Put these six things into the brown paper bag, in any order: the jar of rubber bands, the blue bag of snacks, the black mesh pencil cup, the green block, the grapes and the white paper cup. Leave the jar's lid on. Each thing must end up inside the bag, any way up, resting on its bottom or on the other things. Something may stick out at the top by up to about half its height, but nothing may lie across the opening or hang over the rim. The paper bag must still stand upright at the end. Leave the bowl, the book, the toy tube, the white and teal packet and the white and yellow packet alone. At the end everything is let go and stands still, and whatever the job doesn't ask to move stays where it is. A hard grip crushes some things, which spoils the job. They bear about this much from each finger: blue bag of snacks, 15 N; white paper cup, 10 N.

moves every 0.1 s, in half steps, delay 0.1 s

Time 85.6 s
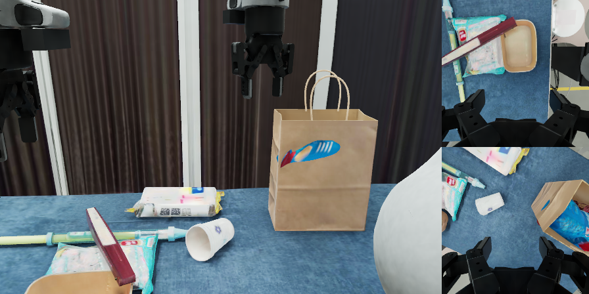C518 R520535436499600491586505551065e548453326 L428543375501600496504496400085e430455259

R478542493500522498500
R478544495500522500500
R478546495498532500500
R482544493498520500500
R478548495500520498500
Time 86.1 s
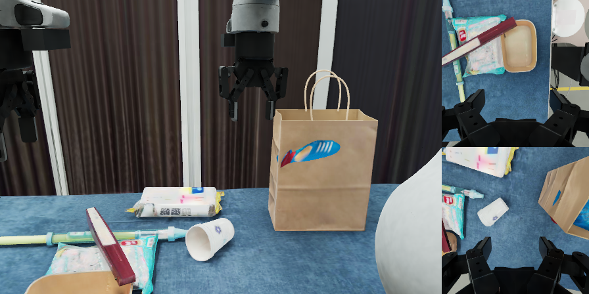C518 R515547434498599490596505527065e547454328 L428543375501600496504496400085e430455259

R478548495500532498500
R482542493500522498500
R480548497498522500493
R480550495498532500493
R482544495500522500500
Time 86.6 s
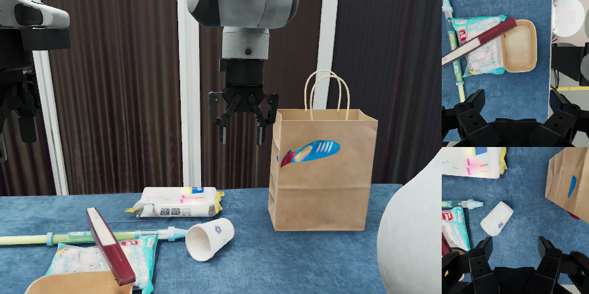C518 R510559432497599489600504503059e545455331 L428543375501600496504496400085e430455259

R478548495500522498500
R478548493498532498500
R482542495498520498500
R480548497500520500500
R478548495500532498500
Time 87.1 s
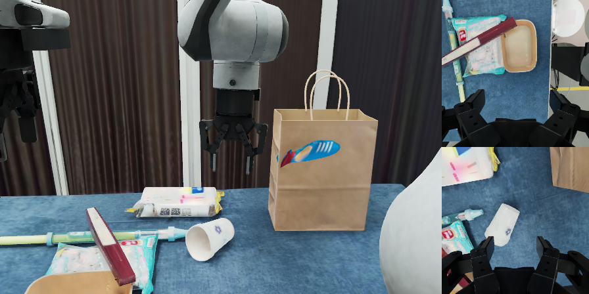C518 R505572430495599488598502481057e543458335 L428543375501600496504496400085e430455259

R482542495500522498500
R482546495500520500500
R486536499500524500500
R484542495498522500500
R486528497500512498500
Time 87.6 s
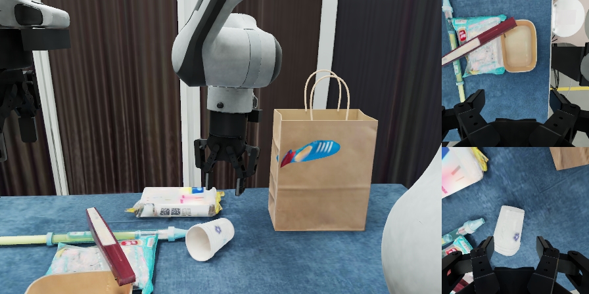C518 R501583428493599488591501458057e541460339 L428543375501600496504496400085e430455259

R490518499500510500500
R494516500500512500500
R492524497500510500500
R490522499500510498500
R492514499500508500500
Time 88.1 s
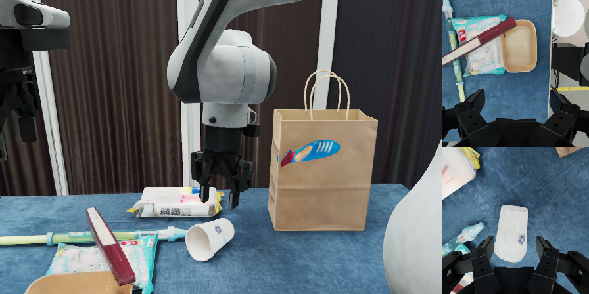C518 R498589427493599488586500449057e539462341 L428543375501600496504496400085e430455259

R494510502500506500500
R494512502500508500500
R494516500500508500500
R494512500
R498506500
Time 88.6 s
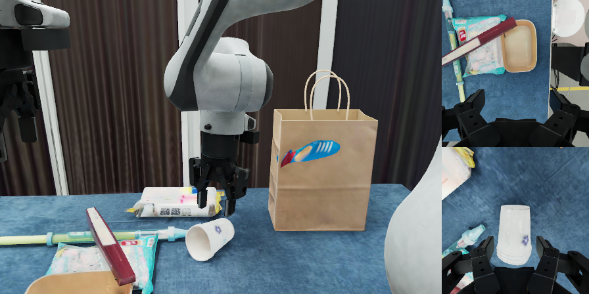C518 R497592426492599488583500444057e538463343 L428543375501600496504496400085e430455259

hold
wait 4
R498518500500504500500
R496534498
R496542498500504498500
R496528500
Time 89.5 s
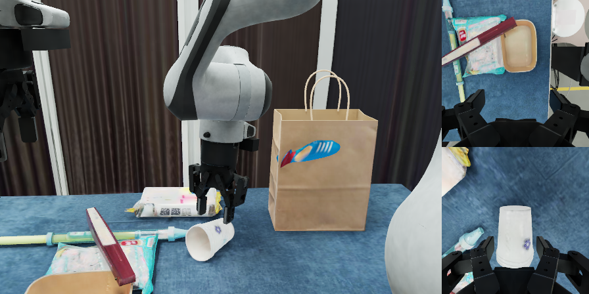C518 R496597426492599488581500441057e537465344 L428543375501600496504496400085e430455259

R498514500
R500514500
R500518500
R500518500
R498514500
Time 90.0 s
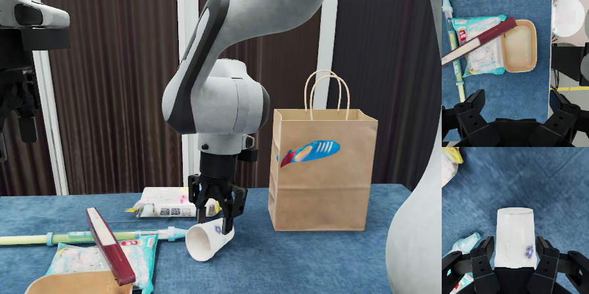C518 R496602426492599488580499441057e536467347 L428543375501600496504496400085e430455259

R498514500
R498514500
R500508500
R500506500
R500506500
R500506500
R500506500
R500506500
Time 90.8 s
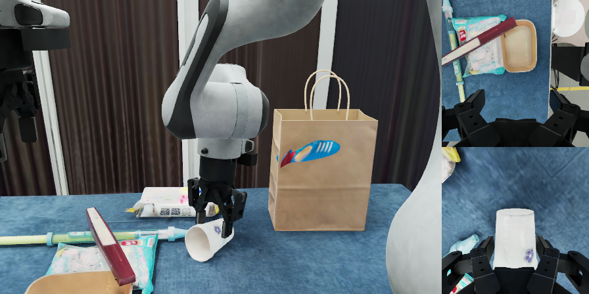C518 R496604425492599488581499441058e536467347 L428543375501600496504496400085e430455259

R500504500
R500504500
R500504500
R500504500
R500504500
R500504500
R500504500
R500504500
hold
R500488500
R500474500
R500434498
R502404496
R502434496
R502484496
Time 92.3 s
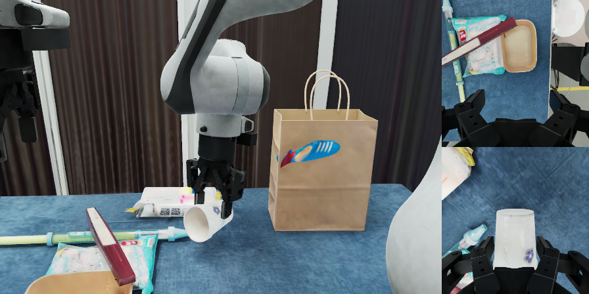C518 R495591426492599489581500441058e538463342 L428543375501600496504496400085e430455259

R502516498
hold
R500488500
R502496498
R502506500
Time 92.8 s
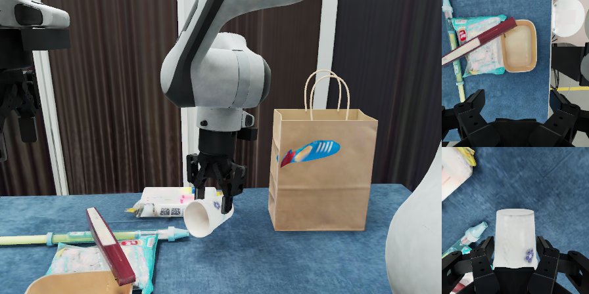C518 R495590425492599488581499441058e538462341 L428543375501600496504496400085e430455259

hold
hold
hold
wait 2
R502464500500506500500
R504428500500512500500
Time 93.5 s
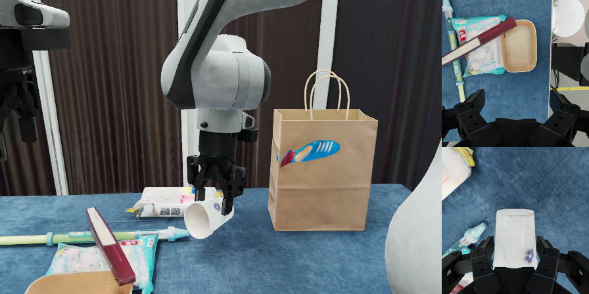C518 R496590426492599488580499440058e539462340 L428543375501600496504496400085e430455259

R514398507500522500500
R521398511500528500500
R525408516500528498500
R521406515500528498500
R523404518500528498500
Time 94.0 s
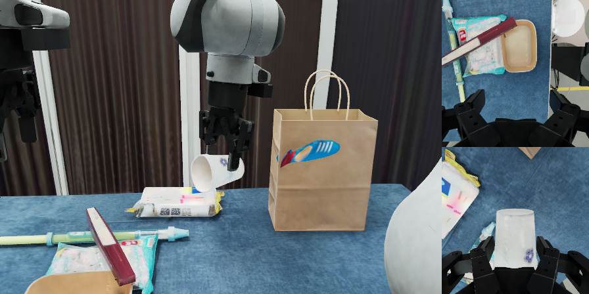C518 R500565429491599491564499423058e543455330 L428543375501600496504496400085e430455259

R531406520500528498500
R544418527500528498500
R552424534500528498500
R563436542500528500500
R569444547500528500500
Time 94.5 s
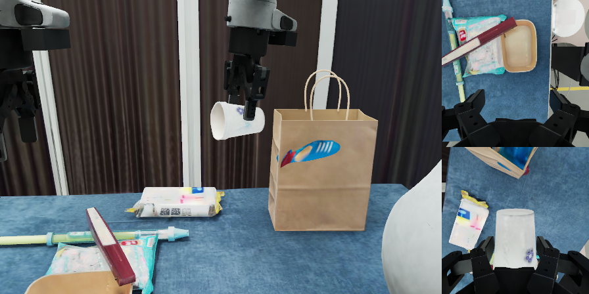C518 R512542436490599495541500409058e547453325 L428543375501600496504496400085e430455259

R563462544500524500500
R551476540498518498500
R544482535498518498500
R550484537500518500500
R554484538502518500500
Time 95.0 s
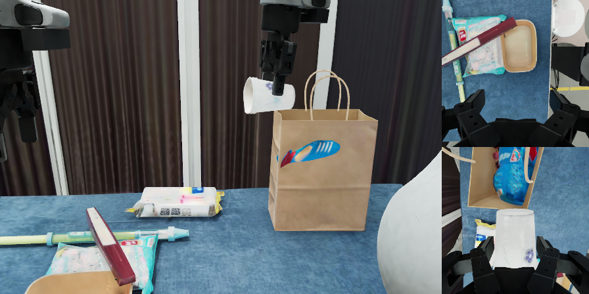C518 R528533446491600497521499402058e549455330 L428543375501600496504496400085e430455259

R550488535500518500500
R524494524498510500500
R519496519500508500500
R521498517500508500500
R527498520500508500500
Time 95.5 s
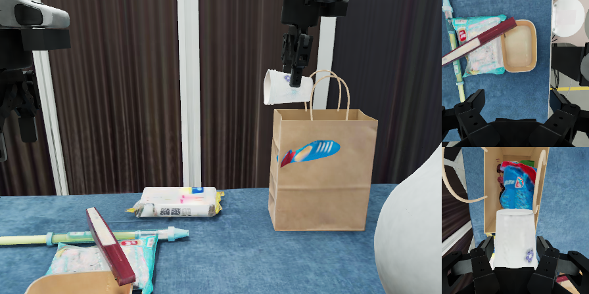C518 R538530453491600499508500400058e550457334 L428543375501600496504496400085e430455259

R519498517500506500500
R509498515500506502500
R509498509
R511500509500504500500
R509500511
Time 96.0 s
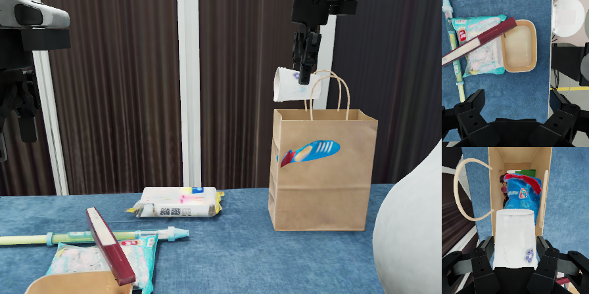C518 R543530456491600499502500400058e551458337 L428543375501600496504496400085e430455259

R507498511500504500500
R509500511
R506500506
hold
R496500502
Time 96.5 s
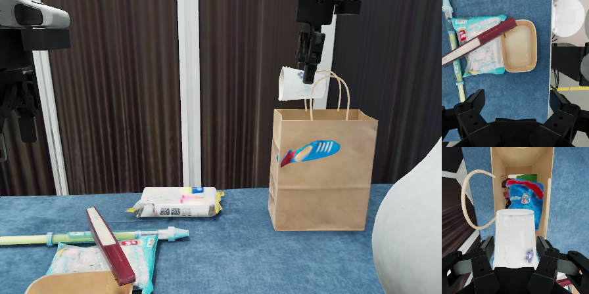C518 R546530458492600500500500400058e551459338 L428543375501600496504496400085e430455259

hold
hold
hold
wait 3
R500528500
R500550500
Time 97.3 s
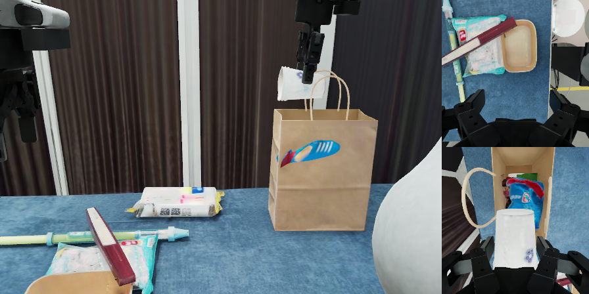C518 R545530458491600499500499400058e551459339 L428543375501600496504496400085e430455259

R500560502
R500530502
R500514500
R500518498
R500528498
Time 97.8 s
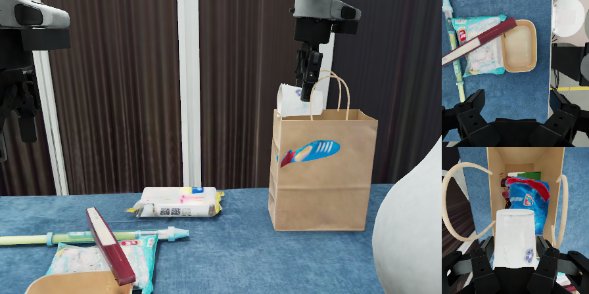C518 R545540458491600499500499400058e551460340 L428543375501600496504496400085e430455259

R500524500
R498514500
R498512500
R498516500
R500516500
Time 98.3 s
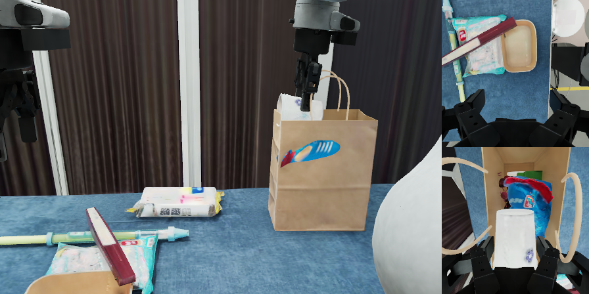C518 R545545458491600499500499400058e551460340 L428543375501600496504496400085e430455259

R500514500
R498506500502500500509
R498502500502500500509
R498500498500500500505
hold
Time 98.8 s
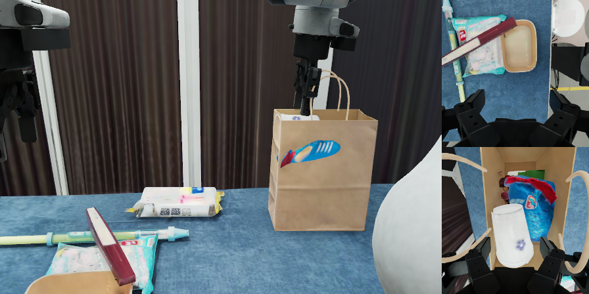C518 R545547459492600500500500400066e551460341 L428543375501600496504496400085e430455259

hold
hold
R500460500
R500422500
R511400493500500496519
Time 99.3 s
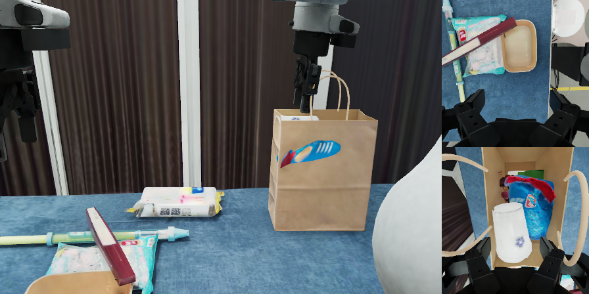C518 R545543459491600500500500400066e551460340 L428543375501600496504496400085e430455259

R521410487499500490519
R527424486499502488515
R525420488499502486507
R515450491499500492500
R502488496
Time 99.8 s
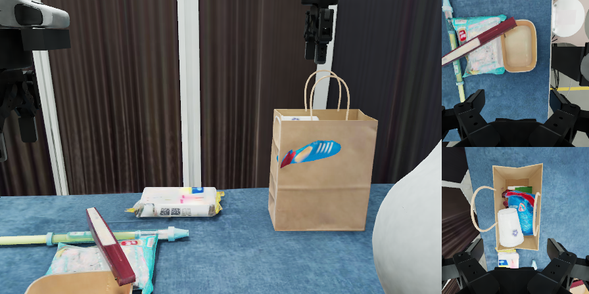C518 R550519456499600500500500400085e552457336 L428543375501600496504496400085e430455259

R500514502
R502508504
R502496500
hold
hold
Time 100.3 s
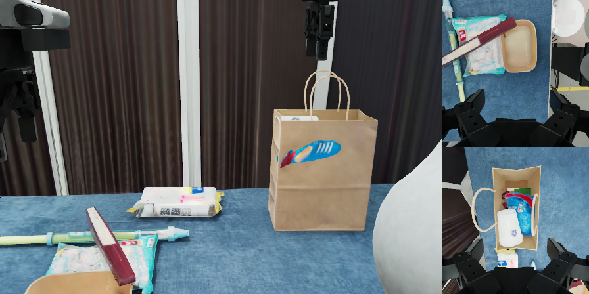C518 R550519456500600500500500400085e552457336 L428543375501600496504496400085e430455259

hold
hold
hold
hold
hold
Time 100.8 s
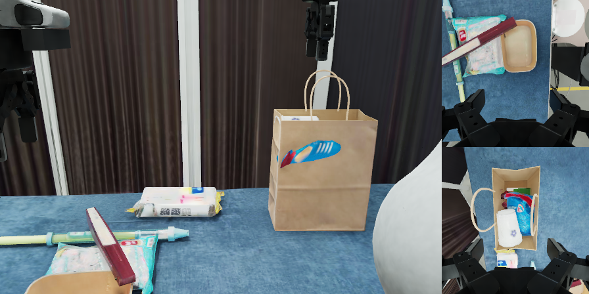C518 R550519455500600499500499400085e552457336 L428543375501600496504496400085e430455259

hold
hold
hold
hold
hold
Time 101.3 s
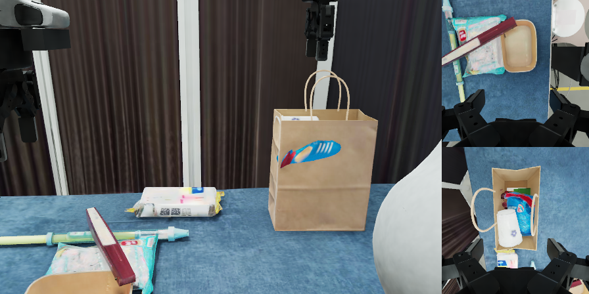C518 R550519456500600500500500400085e552457336 L428543375501600496504496400085e430455259

hold
hold
hold
hold
hold
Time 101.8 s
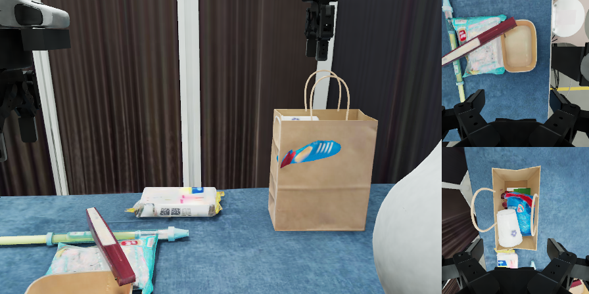C518 R550519456500600500500500400085e552457336 L428543375501600496504496400085e430455259

done
